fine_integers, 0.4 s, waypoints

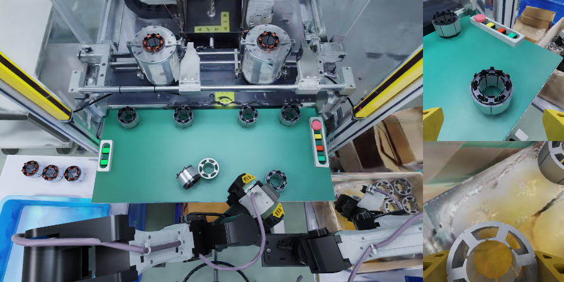R 129 -475 62, 47 -29 -83, -49 -87 3, 59. L 137 -131 290, 58 -69 -43, -76 -65 3, 83. Camera 45 -3 944, 34 1 -94, -1 -100 -1
12903,-47507,6165,27678,-7092,8220,5906,13735,-13057,29031,21144,-9532,13217,8343

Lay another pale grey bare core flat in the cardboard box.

13445,-46857,6459,27852,-6908,8870,1874,13836,-13025,28590,21212,-9707,13306,8420
